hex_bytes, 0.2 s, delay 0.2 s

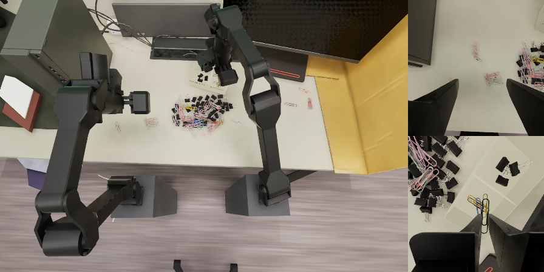R 66 696 484, 0 100 -1, -28 1 96, 6. L -237 598 306, 0 89 45, 100 0 0, 60. Camera 772, 1 95 32, 100 -1 0

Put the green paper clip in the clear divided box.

80980E8FD8227FB825FFF8008008008008008004BF
